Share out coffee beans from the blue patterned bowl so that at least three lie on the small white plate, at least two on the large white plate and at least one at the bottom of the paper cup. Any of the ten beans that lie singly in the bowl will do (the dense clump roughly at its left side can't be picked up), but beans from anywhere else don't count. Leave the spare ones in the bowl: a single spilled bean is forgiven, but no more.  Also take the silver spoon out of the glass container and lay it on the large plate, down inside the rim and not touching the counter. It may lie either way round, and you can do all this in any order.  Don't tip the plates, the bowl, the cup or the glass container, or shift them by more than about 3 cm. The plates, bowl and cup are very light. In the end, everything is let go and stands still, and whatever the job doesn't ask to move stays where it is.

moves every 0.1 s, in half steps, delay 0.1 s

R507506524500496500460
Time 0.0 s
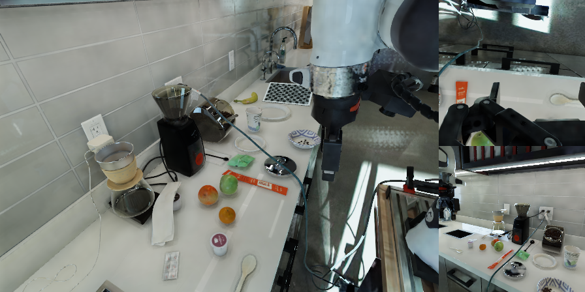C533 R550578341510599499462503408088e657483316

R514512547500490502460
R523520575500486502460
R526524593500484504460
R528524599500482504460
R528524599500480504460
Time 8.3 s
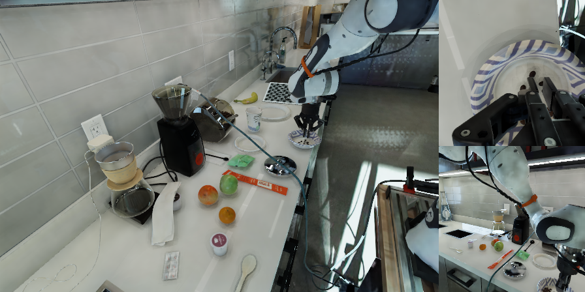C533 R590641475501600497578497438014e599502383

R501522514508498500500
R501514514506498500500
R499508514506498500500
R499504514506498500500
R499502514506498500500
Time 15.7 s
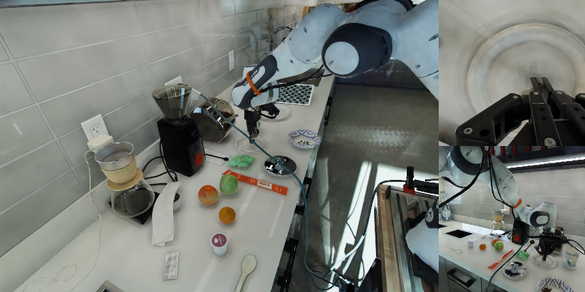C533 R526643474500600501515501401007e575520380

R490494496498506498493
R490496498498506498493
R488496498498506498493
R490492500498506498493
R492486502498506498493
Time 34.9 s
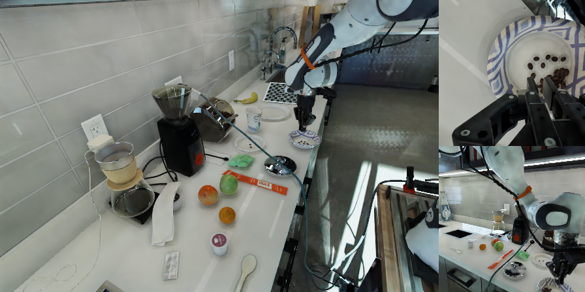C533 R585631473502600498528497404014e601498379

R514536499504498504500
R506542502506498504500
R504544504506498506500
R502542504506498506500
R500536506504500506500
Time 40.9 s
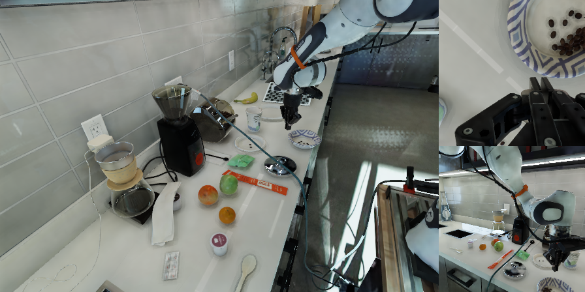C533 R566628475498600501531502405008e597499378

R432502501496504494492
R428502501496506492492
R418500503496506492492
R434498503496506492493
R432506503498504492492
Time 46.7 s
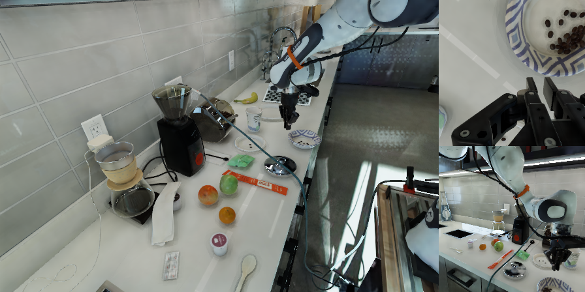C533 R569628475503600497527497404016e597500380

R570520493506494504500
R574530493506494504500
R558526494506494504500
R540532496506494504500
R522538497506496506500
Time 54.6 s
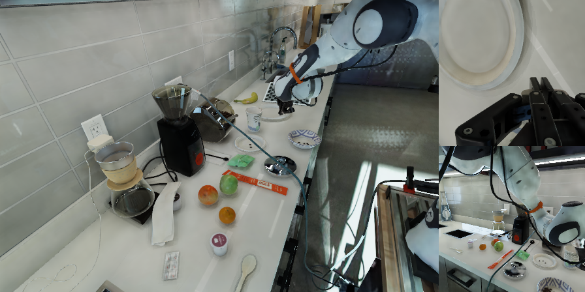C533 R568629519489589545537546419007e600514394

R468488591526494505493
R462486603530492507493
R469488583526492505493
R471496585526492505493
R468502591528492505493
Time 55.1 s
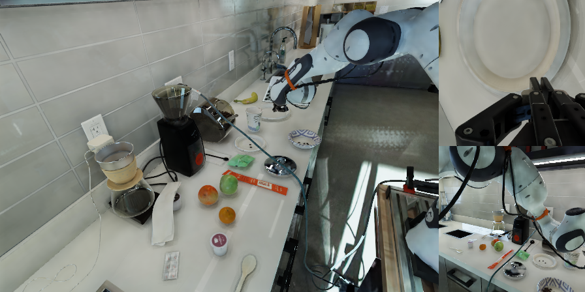C533 R563631533484581556538557427007e600527401

R462504597532492505493
R469502581528492503493
R471510571526492503493
R473512561524494503493
R476510555522494503493
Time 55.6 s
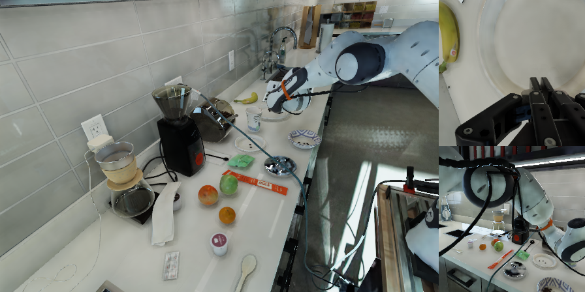C533 R560635543481575564538566435007e600540405

R476506547522494503493
R476500541520494503493
R481492533516494501493
R483488527514494501493
R483486525512494500493
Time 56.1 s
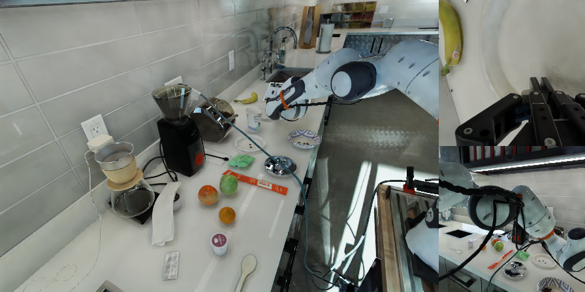C533 R558641549479570568538570440007e601552407

R483488521510494500493
R483492519510496500493
R483494517510496498493
R483490515508496498493
R483484513508496498493
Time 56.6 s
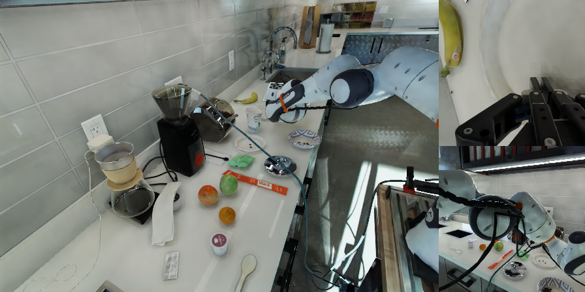C533 R558643551478568570538572441007e601557408

R484480511508496498493
R484478509506496498493
R486480507506496498493
R486480505506496498493
R488484506504496498493
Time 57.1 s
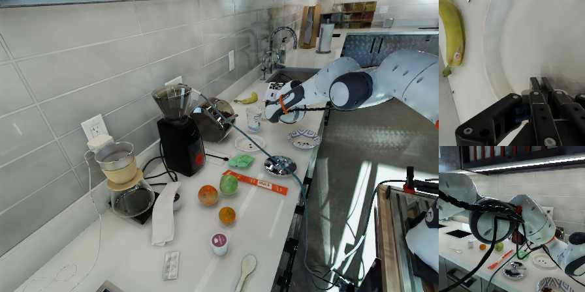C533 R557643552478567570538572443007e601559408

R490488504
R492492500
R494498498
hold
hold
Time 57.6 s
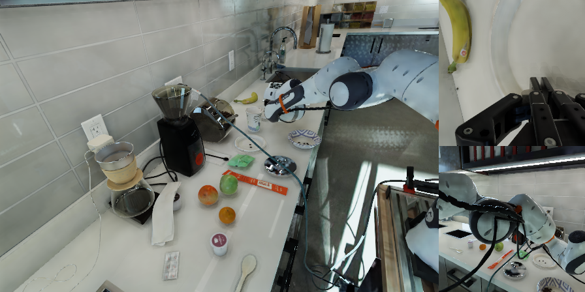C533 R556641552477567571540573444007e601559408

hold
hold
hold
R502500500500502500514
R502500500500502500508
R502498500500502500508
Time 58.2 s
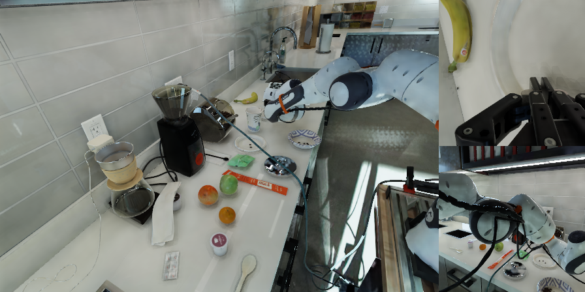C533 R556641552477566571540573445017e601559408

hold
R504474494498500500500
R504450490496500498500
R514422463484496493500
R525402433470494489500
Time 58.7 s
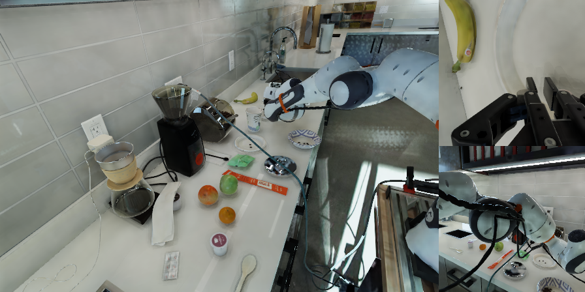C533 R555637553477565572540574446016e601553407

R534420403463492484500
R543444380459492484500
R546472364459492484500
R539492379465492487500
R539502377467490487500
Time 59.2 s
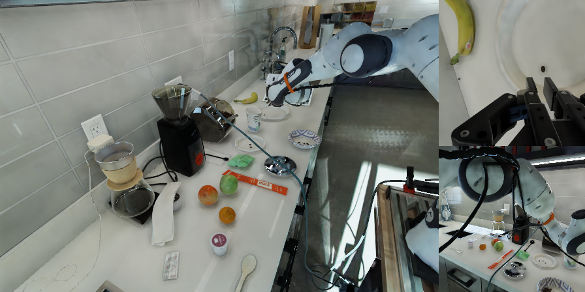C533 R560625541480578560546561436016e603532404

R541504376467490485500
R543504370465490485500
R538498391471490487500
R541492390471490487500
R543492386471490487500
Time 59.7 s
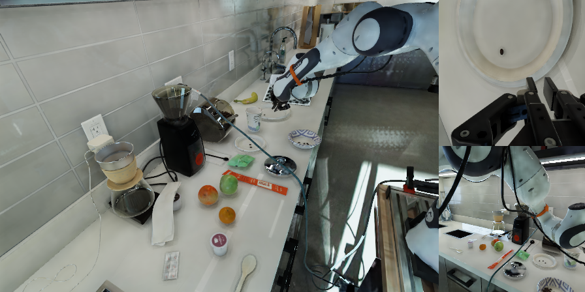C533 R564627527483586548551549430016e605520399

R545492376469490487500
R540490394472492489500
R540490392472490489500
R543490386471490487500
R545492378469490487500
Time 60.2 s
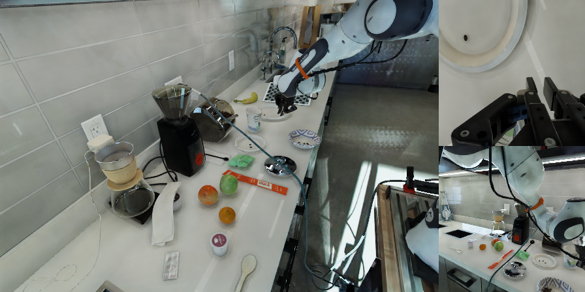C533 R568628512487593535556536426016e607510394

R538490395472492489500
R540488394472490489500
R543488390472490489500
R547488380469490487500
R540486400474492489500
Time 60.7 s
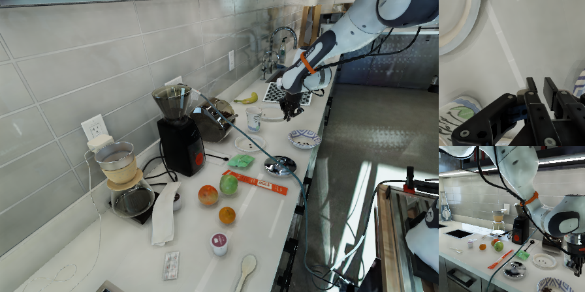C533 R573629497493597521561521424016e608504389

R540494400474492489500
R542506396472490489500
R543516388470490489500
R536510407474492491500
R531518425482494493500
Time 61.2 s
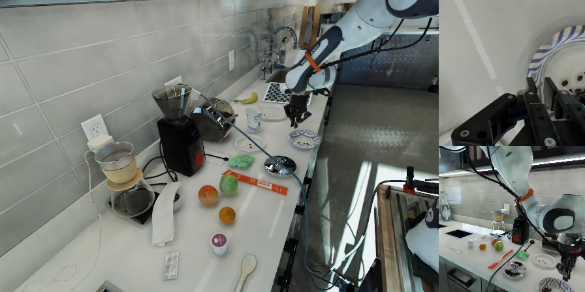C533 R578632483498600507565506424016e609500385

R524524441486494495500
R522530449490494498500
R518530457492494498500
R515528467494496500500
R511518476
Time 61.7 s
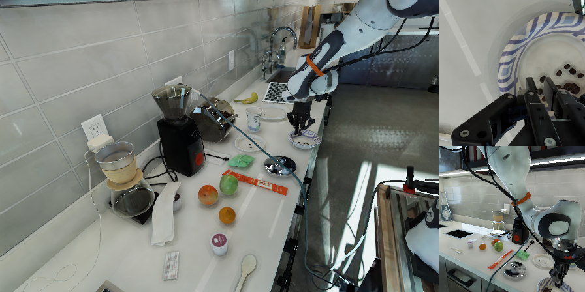C533 R581638475501600501566500425016e609500385

R509516484
R508516488
R508516490
R506520490
R506520490
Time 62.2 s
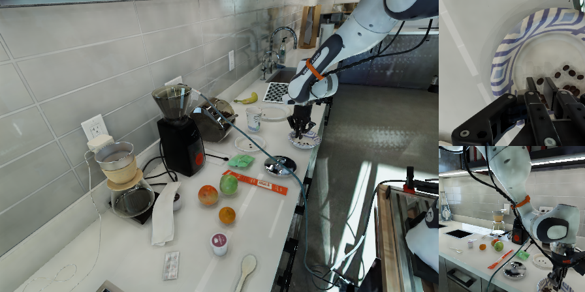C533 R581641473501600500566500425016e609501386

R506518490
R506512490
R506506492
R506500492
R506498492
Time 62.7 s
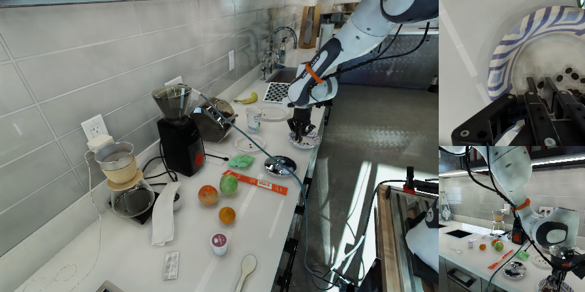C533 R581644473501600500566499425016e609502388

R506498492
R506498492
R506498492
R506498492
R502496494
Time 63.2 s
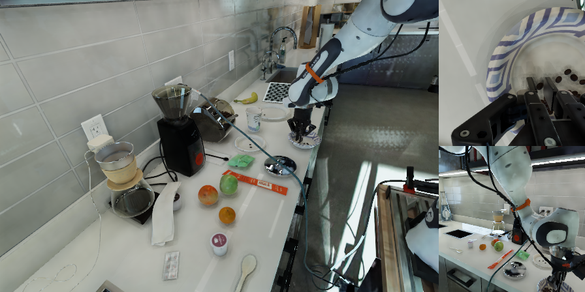C533 R582644473501600500567499426016e609502388

R500496494
R498494496
R498494496
R500494496
R500496498
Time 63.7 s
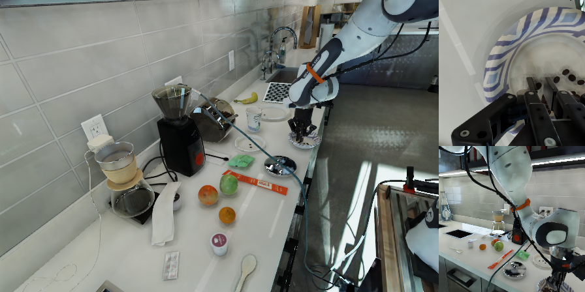C533 R582644472501600500567499426016e609502388

hold
hold
hold
hold
R500506502
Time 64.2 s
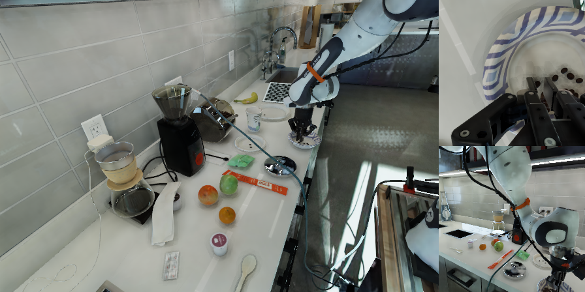C533 R582644472500600499567499426016e610501387

R500510502
R500514502
R498518502
R498520504
R498522506
R498520508
R498518508
R498516508
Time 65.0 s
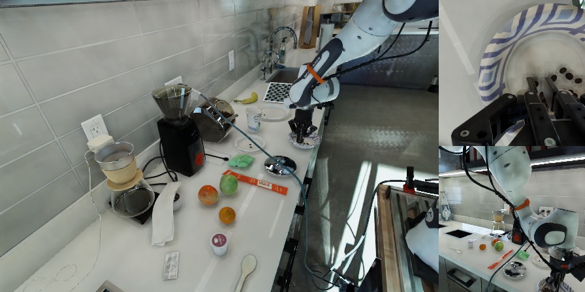C533 R582645471500600499567499426016e610502387

R498514510
R498512508
R498510508
R498504510
R498504508
